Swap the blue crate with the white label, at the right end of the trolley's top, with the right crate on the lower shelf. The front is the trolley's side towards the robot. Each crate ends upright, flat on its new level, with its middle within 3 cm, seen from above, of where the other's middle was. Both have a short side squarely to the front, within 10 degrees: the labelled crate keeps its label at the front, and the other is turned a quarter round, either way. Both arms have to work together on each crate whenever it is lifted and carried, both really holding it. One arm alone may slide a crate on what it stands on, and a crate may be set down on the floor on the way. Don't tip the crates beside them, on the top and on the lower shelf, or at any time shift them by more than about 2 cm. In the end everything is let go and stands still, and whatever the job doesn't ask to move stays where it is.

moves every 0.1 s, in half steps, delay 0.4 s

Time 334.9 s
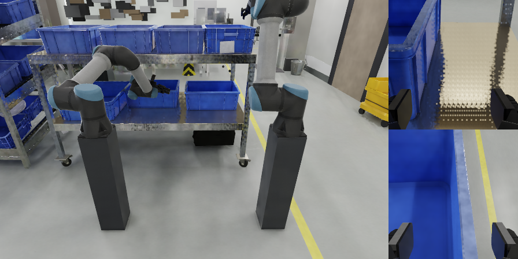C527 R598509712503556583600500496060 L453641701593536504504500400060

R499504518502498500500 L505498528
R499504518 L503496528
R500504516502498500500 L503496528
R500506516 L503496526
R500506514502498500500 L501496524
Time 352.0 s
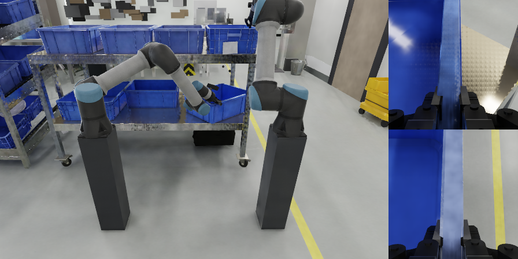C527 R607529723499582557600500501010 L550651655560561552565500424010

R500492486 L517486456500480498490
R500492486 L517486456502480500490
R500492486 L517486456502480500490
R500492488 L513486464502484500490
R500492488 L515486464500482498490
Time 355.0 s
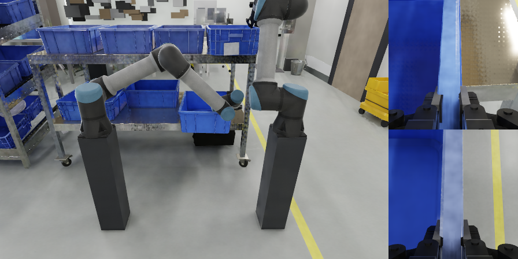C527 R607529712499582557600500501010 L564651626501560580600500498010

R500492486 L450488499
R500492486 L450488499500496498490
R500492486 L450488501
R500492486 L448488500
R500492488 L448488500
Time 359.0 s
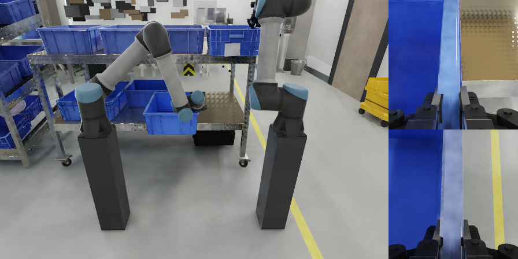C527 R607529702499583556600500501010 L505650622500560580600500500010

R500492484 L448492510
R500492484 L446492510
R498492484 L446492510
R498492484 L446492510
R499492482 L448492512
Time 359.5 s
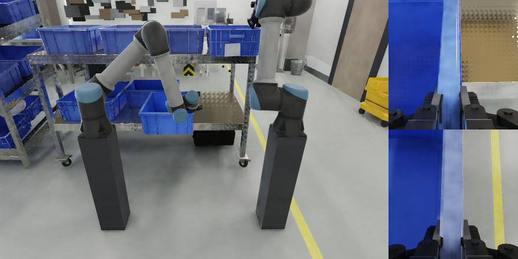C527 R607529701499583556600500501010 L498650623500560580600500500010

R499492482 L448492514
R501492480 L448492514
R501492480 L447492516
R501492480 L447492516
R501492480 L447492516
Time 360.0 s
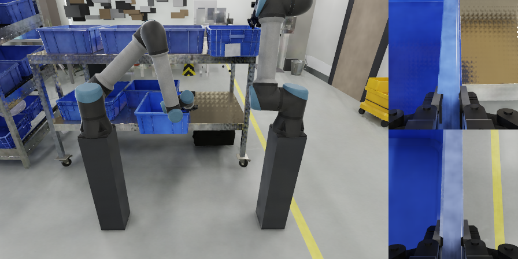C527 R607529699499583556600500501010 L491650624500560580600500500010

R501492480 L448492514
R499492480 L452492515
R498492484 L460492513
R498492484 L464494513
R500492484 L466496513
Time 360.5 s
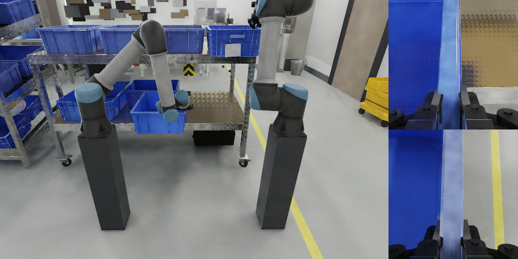C527 R607529697499583556600500501010 L484650626500560580600500500010

R500494484 L468498513
R500494484 L468500513
R500494486 L468500511
R500496486 L470502511
R500496486 L472502511
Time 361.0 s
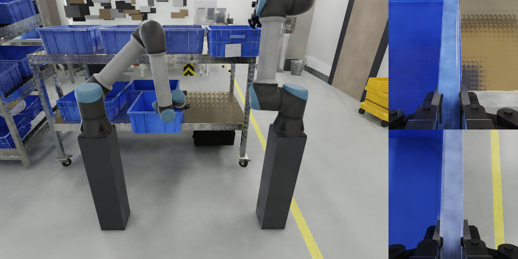C527 R607529695499583556600500501010 L478650627500560580600500500010

R500496488 L474502509
R498496488 L476502509
R498496488 L478502507
R498496490 L480502507
R500496490 L480500507
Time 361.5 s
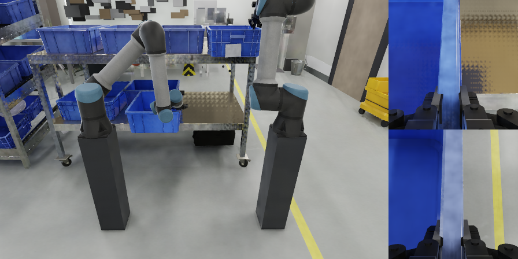C527 R607529694499582557600500501010 L475650629500560580600500499010

R500498490 L482500507
R500498490 L482500507
R500498490 L484500506
R500498492 L484502506
R500498492 L486502506
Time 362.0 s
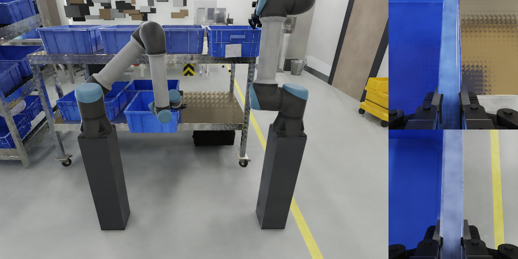C527 R607529693499582557600500501010 L472650629500560580600500499010

R498498492 L486502506
R498498492 L486500506
R498498492 L486500506
R500498492 L486500506
R500498492 L486500506
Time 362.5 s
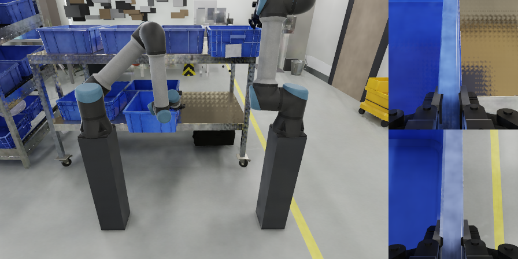C527 R607529692499582557600500501010 L471651630500560580600500499010

R500498492 L486500504
R500498492 L486500504
R500498492 L488500504
R498498492 L488500504
R498498492 L490500504
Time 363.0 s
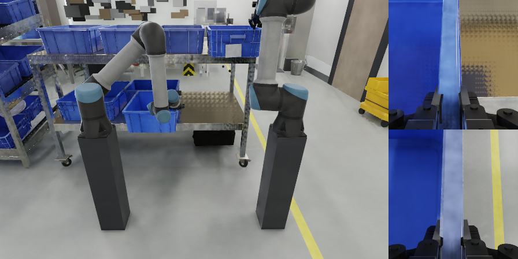C527 R607529692499582557600500501010 L470651631500560580600500499010

R498498494 L492500504
R500498494 L492500502
R500498496 L494500502
L494500502
L494500502
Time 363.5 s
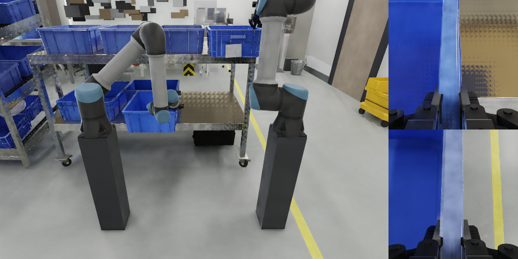C527 R607529691499582557600500501010 L469651631500560580600500499010

L496500502
hold
hold
hold
L502500498500500500540
L502500498500500500540
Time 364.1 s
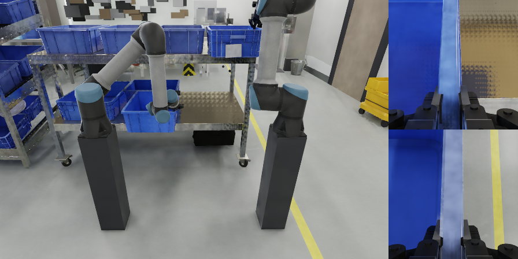C527 R607529691499582557600500501010 L468651631500560580600500500010

L502500498500500500540
L502500498500500500540
L502500498500502500540
L502500498500502500525
L502500500500502500510
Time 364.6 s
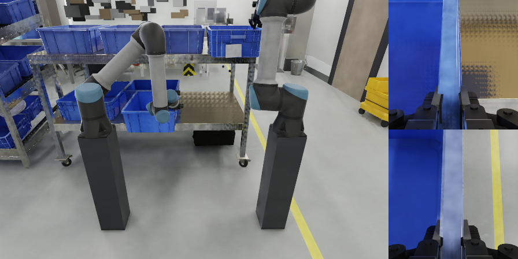C527 R607529691499582557600500501010 L468651631500560580600500500019

L502500500500500500509
hold
hold
hold
hold
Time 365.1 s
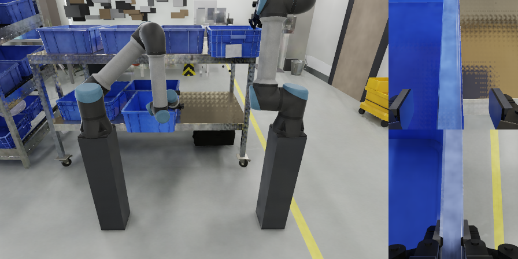C527 R607529691499582557600500501010 L468651631500560580600500500058

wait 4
L502466490
L501432480
L507396474500506500500
L513368470500512500500
L527346473500524500500
L541330475500534500500
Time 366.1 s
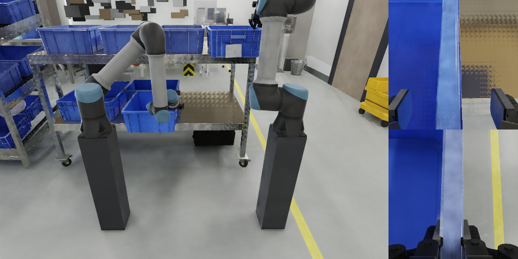C527 R607529691499582557600500501010 L468649631500560580600500500060

L553322480500544500500
L542360485500538500500
L546358485500542500500
L550354487500544500500
L556340488500548500500
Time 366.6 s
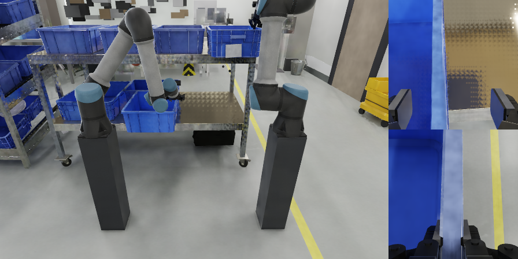C527 R607529691499582557600500501010 L472628627508560580599500490060

L562326490500552500500
L550362491502542500500
L552356492502544498500
L552352492502544498500
L558336492502548498500
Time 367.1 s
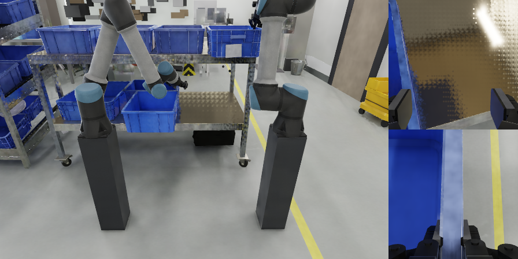C527 R607529691499582557600500501010 L480608625524560576595500470060

L562322492502552498500
L546358493502540498500
L546354493502542498500
L546348493502542498500
L552334492500546500500
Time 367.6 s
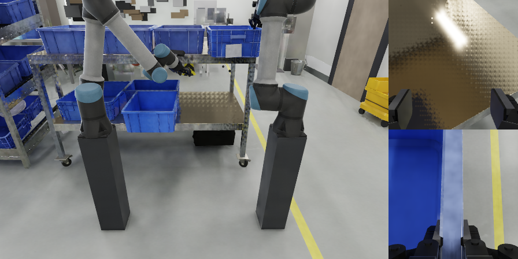C527 R607529691499582557600500501010 L490584623543560567584500446060

L540364493500536500500
L542356493500538498500
L542348493502538498500
L548334493502542498500
L538364493502534498500
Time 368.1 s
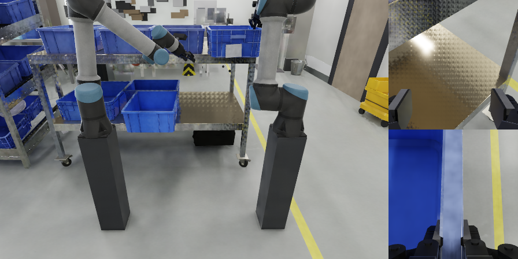C527 R607529691499582557600500501010 L497564622556559557571500430060

L540356493502536498500
L550352493500540498500
L564340494500546498500
L584344494500552498500
L600354495502556498500
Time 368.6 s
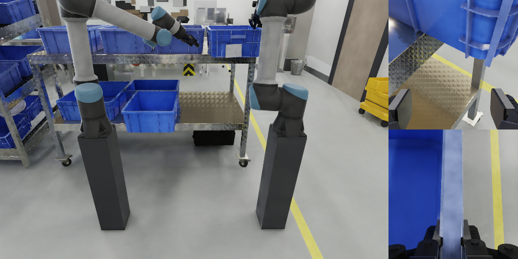C527 R607529691499582557600500501010 L505541621568559544555500416060

L592390497502548498500
L580422498502540498500
L566450500500530498500
L556466502500524498500
L550476503500522498500
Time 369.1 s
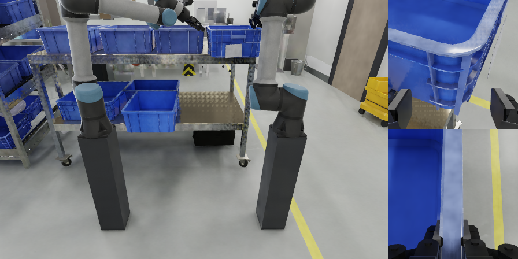C527 R607529691499582557600500501010 L515521620576559528535500406060

L546480503500520500500
L540484503500516500500
L538490503500514500500
L536496503500512500500
L534498503500512500500
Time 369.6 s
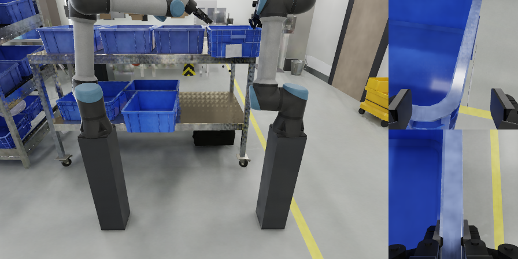C527 R607529691499582557600500501010 L525513620580558515519500402060

L532500503500512500500
L528502505500510500500
L526502505500510500500
L522502505500508498500
L520502505500508498500
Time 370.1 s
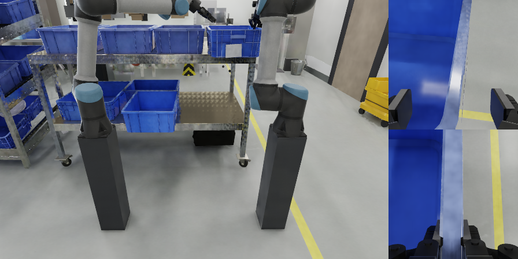C527 R607529691499582557600500501010 L532511620581558509511500401060

L518502505500506498500
L516502504
L514502502500506500500
L514500502
L512500502
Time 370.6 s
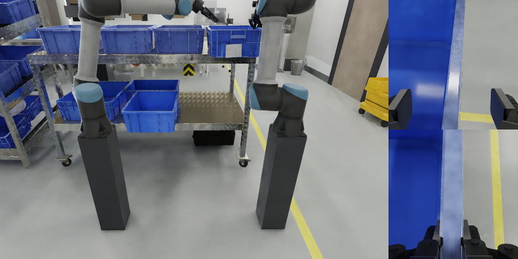C527 R607529691499582557600500501010 L535511620582558505507500400060

L510500502
L510500502500504500500
L508502502
L508502502
L508502502
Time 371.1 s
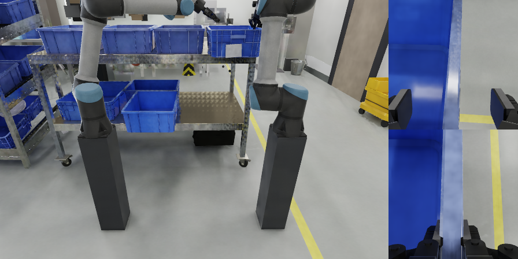C527 R607529691499582557600500501010 L538512620582558503504500400060

L508502502500504500500
L508500502
L508500502
L508500502
L508500502500504500500
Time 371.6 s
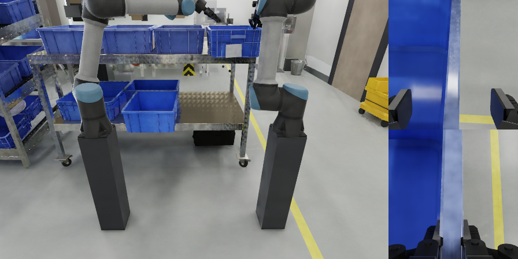C527 R607529691499582557600500501010 L539512620582558502503500400060

L508502502
L506502502
L504502502
hold
hold
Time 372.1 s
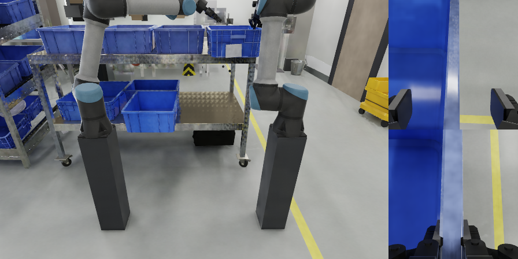C527 R607529691499582557600500501010 L541512620582558501501500400060

hold
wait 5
L506510500500500504500
L512520500502502508500
L518528501502502512500
L520530499502502512500
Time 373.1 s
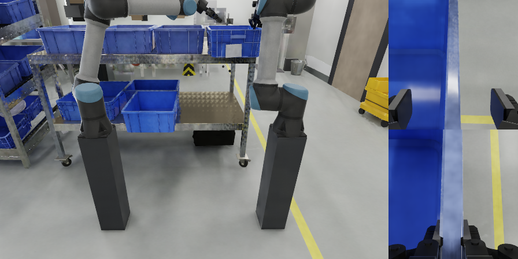C527 R607529691499582557600500501010 L541512620582558500500500400060

L518534499500502512500
L516534496500500510500
L514534496500500508500
L512532496500500508500
L510530496500500506500
L508528496
